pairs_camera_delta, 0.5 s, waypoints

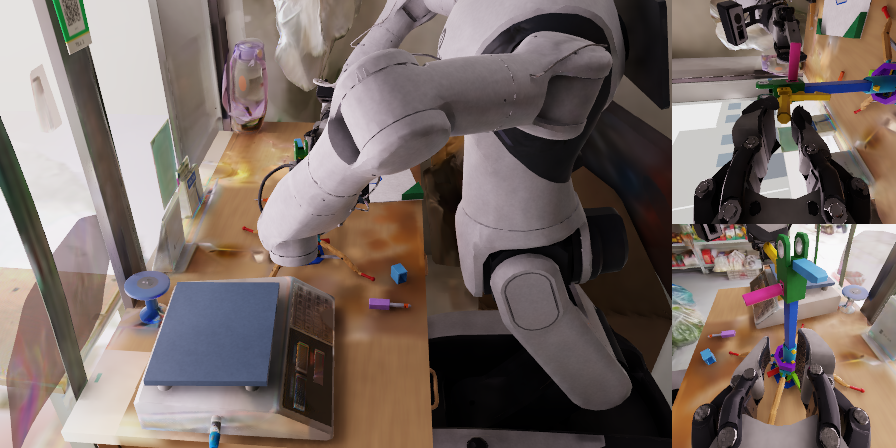R -41 -152 1266, -25 63 -73, -97 -15 21, 26. L -57 -100 1114, 5 -44 90, 4 90 43, 12. Camera 825, 0 -82 -58

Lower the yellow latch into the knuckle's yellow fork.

R: position x=+0 y=+0 z=+0 rotation rx=+0.0 ry=+0.0 rz=+0.0 grip=+1 | L: position x=+0 y=+1 z=+0 rotation rx=+0.0 ry=+0.0 rz=-0.1 grip=+19
